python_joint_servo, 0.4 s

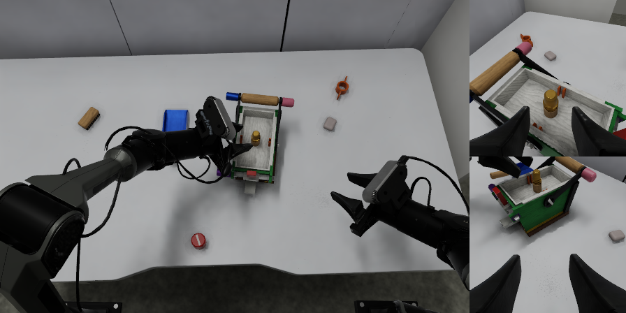R joints -17 67 -18 -99 -47 53, 247 -210 152, 58 63 -52, 73 -68 0, 46. L joints -25 110 -60 78 -32 -48, 368 -9 128, 33 -79 -52, -92 -38 0, 43. Camera 9 2 853, 40 0 -92, -1 -100 -1
right.servo_j([-0.303, 1.162, -0.317, -1.721, -0.826, 0.932])
right.gripper.move(0.046)
left.servo_j([-0.435, 1.920, -1.045, 1.358, -0.556, -0.837])
left.gripper.move(0.043)

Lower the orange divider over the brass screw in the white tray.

right.gripper.move(0.047)
left.servo_j([-0.432, 1.900, -1.034, 1.361, -0.559, -0.838])
